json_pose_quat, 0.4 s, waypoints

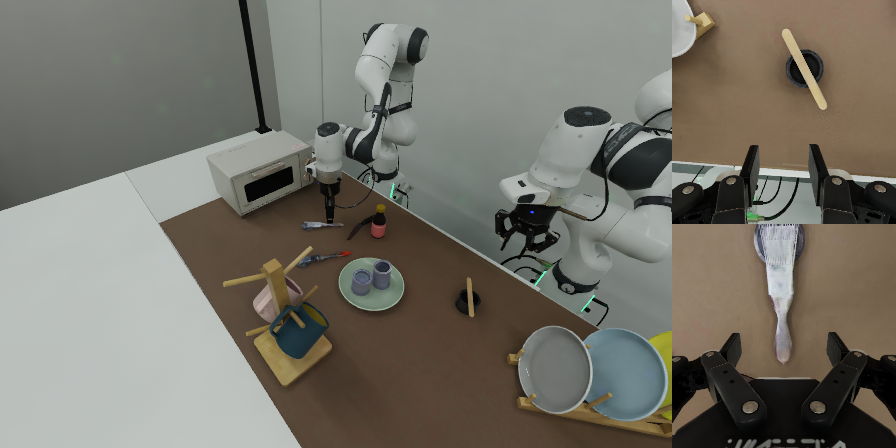R 432 -301 52, 0 0 -100, -64 -77 0, 81. L 307 268 231, 0 0 -100, 8 -100 0, 39. Camera 993 370 787, -49 -56 -66, -75 66 0
{"right": {"position": [0.432, -0.301, 0.052], "rotation": [0.001, 0.941, -0.338, 0.003], "gripper": 0.081}, "left": {"position": [0.307, 0.268, 0.231], "rotation": [0.002, -0.999, -0.040, 0.001], "gripper": 0.039}}

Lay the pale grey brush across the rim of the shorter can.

{"right": {"position": [0.435, -0.300, 0.050], "rotation": [0.001, 0.941, -0.338, 0.000], "gripper": 0.082}, "left": {"gripper": 0.040}}
